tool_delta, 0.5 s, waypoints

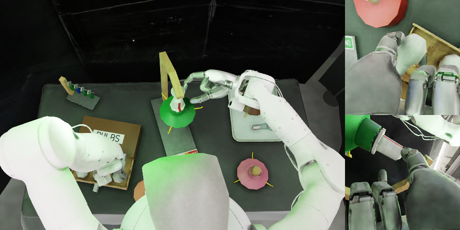R 61 828 432, -84 31 -45, 40 -20 -89, 46, tips -53 -67 200, -49 -123 200, -26 -78 97, -6 -80 91, 13 -86 81. L -201 1076 213, 28 82 -51, -76 51 41, 44, tips -49 71 197, -49 127 198, -25 79 97, -4 81 92, 15 86 82. Camera 1169, 0 92 40, 100 0 0

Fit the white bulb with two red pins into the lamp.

R500500500500500500502t500499500i500501500m500500500l500500500 L484491461535481519484t500500500m500500500l500500500
